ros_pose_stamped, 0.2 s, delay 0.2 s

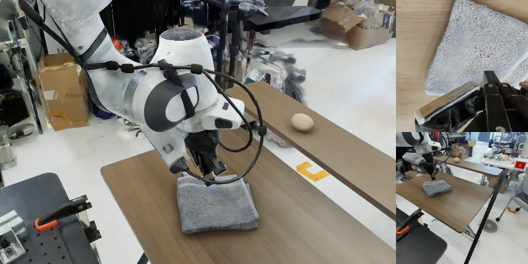R 609 87 93, 17 0 -99, 0 100 0, 0. Camera 288 -429 625, 41 72 -55, 87 -49 0
pose: {position: {x: 0.6093, y: 0.0871, z: 0.0928}, orientation: {x: -0.001, y: 0.996, z: 0.001, w: 0.084}}
gripper: {position: 0.0002}

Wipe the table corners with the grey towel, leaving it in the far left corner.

pose: {position: {x: 0.6288, y: 0.0976, z: 0.0393}, orientation: {x: 0.001, y: 0.997, z: 0.000, w: 0.084}}
gripper: {position: 0.0000}
